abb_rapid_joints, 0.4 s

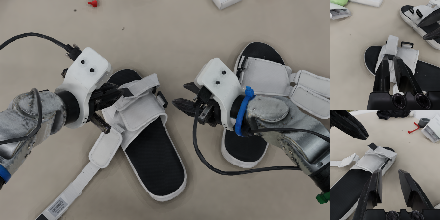R joints -57 -45 38 7 53 35 21, 389 -30 95, 54 71 -45, 80 -60 1, 29. L joints -84 61 -75 15 -81 27 -21, 401 82 109, 53 -60 -60, -75 -66 1, 7. Camera 83 28 661, 45 -4 -89, -8 -100 0
T_ROB_R: MoveAbsJ [-57.4,-44.6,37.7,7.2,53.2,34.5,20.8], vmax, fine, tool0;
T_ROB_R: g_MoveTo 29.4;
T_ROB_L: MoveAbsJ [-83.5,61.1,-75.5,15.2,-80.6,27.2,-20.6], vmax, fine, tool0;
T_ROB_L: g_MoveTo 7.3;

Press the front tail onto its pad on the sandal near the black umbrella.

T_ROB_R: MoveAbsJ [-56.7,-44.8,36.5,7.7,54.1,33.0,21.6], vmax, fine, tool0;
T_ROB_R: g_MoveTo 29.6;
T_ROB_L: MoveAbsJ [-83.4,60.9,-75.6,15.4,-80.9,28.0,-19.5], vmax, fine, tool0;
T_ROB_L: g_MoveTo 7.5;
